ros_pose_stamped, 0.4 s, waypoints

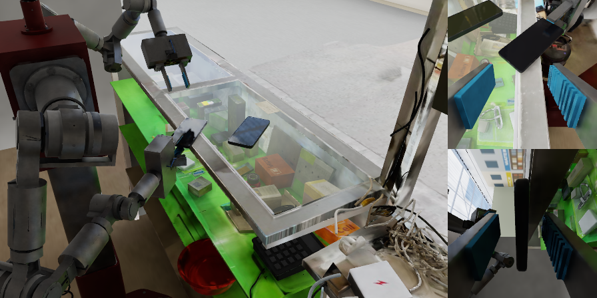R 291 -71 244, 68 74 0, 0 0 -100, 39. L 367 114 339, 0 -74 -67, -100 1 0, 50. Camera -28 -1008 841, 38 76 -53, 90 -44 0
right_pose: {position: {x: 0.2913, y: -0.0709, z: 0.2437}, orientation: {x: -0.661, y: 0.256, z: -0.257, w: 0.657}}
right_gripper: {position: 0.0393}
left_pose: {position: {x: 0.3671, y: 0.1140, z: 0.3394}, orientation: {x: 0.643, y: -0.649, z: 0.288, w: 0.287}}
left_gripper: {position: 0.0504}

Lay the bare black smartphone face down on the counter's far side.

right_pose: {position: {x: 0.2913, y: -0.0709, z: 0.2437}, orientation: {x: -0.659, y: 0.257, z: -0.255, w: 0.659}}
right_gripper: {position: 0.0000}
left_pose: {position: {x: 0.3672, y: 0.1140, z: 0.3396}, orientation: {x: 0.643, y: -0.650, z: 0.287, w: 0.287}}
left_gripper: {position: 0.0497}
